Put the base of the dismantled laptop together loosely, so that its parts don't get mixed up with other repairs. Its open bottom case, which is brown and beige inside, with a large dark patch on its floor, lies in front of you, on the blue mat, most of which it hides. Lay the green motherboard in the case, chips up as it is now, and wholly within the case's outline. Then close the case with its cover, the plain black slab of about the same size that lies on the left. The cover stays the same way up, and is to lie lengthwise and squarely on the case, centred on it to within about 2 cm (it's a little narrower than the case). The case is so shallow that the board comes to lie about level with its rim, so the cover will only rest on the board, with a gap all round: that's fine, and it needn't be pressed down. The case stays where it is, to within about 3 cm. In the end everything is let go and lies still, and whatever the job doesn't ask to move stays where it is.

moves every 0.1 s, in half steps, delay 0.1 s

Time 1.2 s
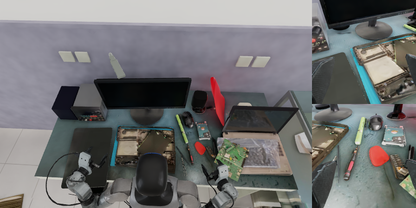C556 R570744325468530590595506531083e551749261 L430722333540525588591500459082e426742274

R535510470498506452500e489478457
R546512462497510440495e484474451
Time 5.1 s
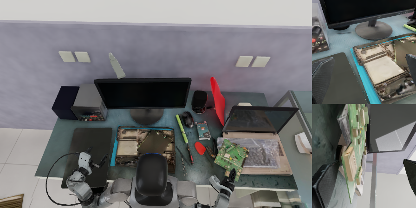C556 R601756316549513586507401510076e540757273 L430722333540525588591500459082e426742274

R503502510502498500460
R501502506500498500460
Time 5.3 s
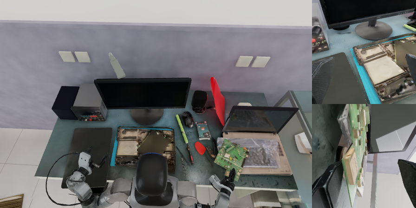C556 R602756317549513586507401510054e540757272 L430722333540525588591500459082e426742274

R501498506502498500460
R501498506502498498468
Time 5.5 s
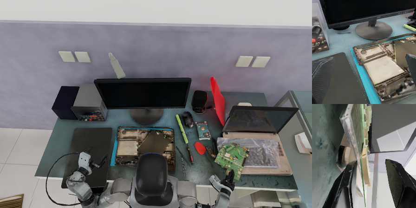C556 R602757317549513586507401510015e540757272 L430722333540525588591500459082e426742274

R501496506502498498485
R501498506500500500495
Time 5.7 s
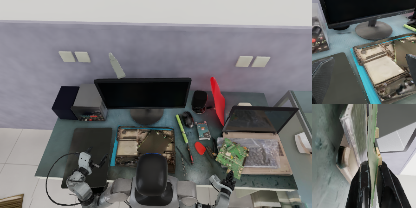C556 R602757317548513587507401511006e540757272 L430722333540525588591500459082e426742274

R500496504502500500495
R500496502500500500495
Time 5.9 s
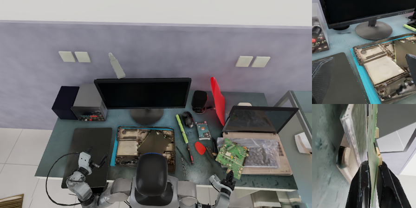C556 R602757317548513587507401511006e540757273 L430722333540525588591500459082e426742274

hold
hold
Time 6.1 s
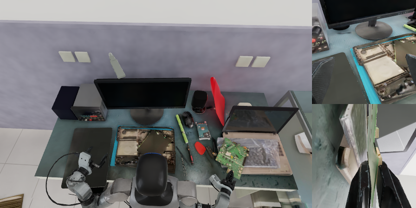C556 R602757317548513587507401511006e540757273 L430722333540525588591500459082e426742274

hold
hold
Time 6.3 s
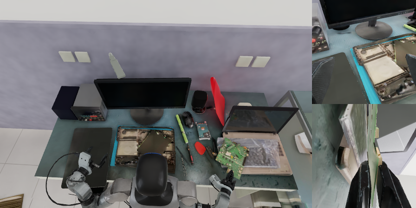C556 R602757317548513587507401511006e540757273 L430722333540525588591500459082e426742274

R498488500
R500478500
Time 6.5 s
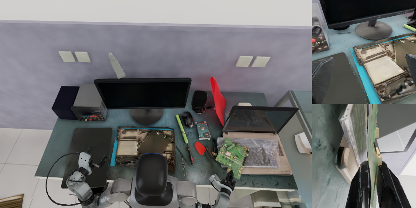C556 R602756317548513587507401511006e540757273 L430722333540525588591500459082e426742274

R495456505502496500495
R491436505504494498495
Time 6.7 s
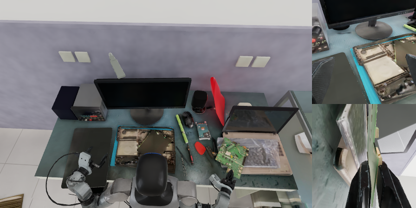C556 R602755318548514587508401512006e540757272 L430722333540525588591499459082e426742274

R460438521506478497495
R431454534506462499495
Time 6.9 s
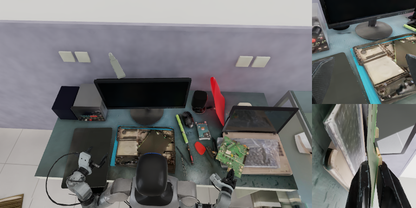C556 R601750318546514588507401512006e541756271 L430722333540525588591499459082e426742274

R405474547504448500495
R393480553506442499495
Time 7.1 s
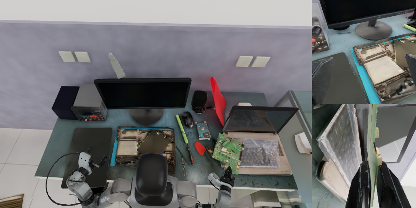C556 R592747322531513594506401512006e541755269 L430722333540525588591499459082e426742274

R388484555506438499495
R388486555506438499495
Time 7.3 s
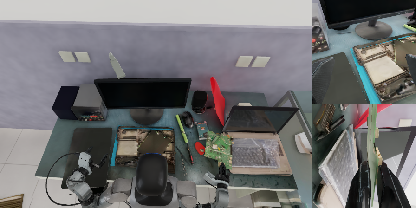C556 R585746326518513598504401512006e542755268 L430722333540525588591499459082e426742274

R387486553504438500495
R387490549504438502495
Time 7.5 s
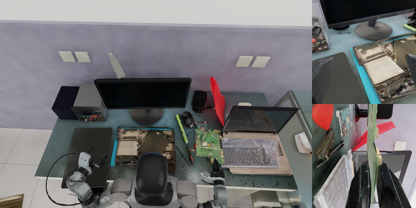C556 R573744332495512599500401512006e544754267 L430722333540525588591499459082e426742274

R387492547502438502495
R387496547502440502495
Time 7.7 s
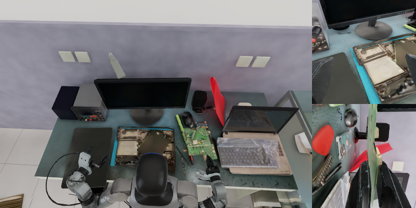C556 R563744336476512596497401511006e546754268 L430722333540525588591499459082e426742274

R388498545500440502495
R388500543500440500495
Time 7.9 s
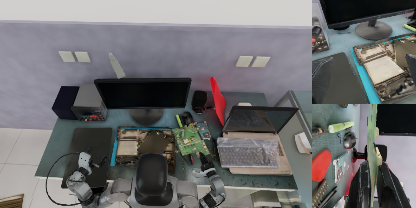C556 R554743340459512591495401510006e549754271 L430722333540525588591499459082e426742274

R388504541498440500495
R388504541496440500495
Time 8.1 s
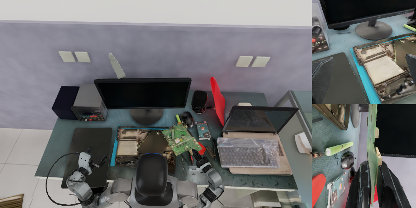C556 R544743344443512581492401509006e552754276 L430722333540525588591499459082e426742274

R390508539494440499495
R392510537494440497495
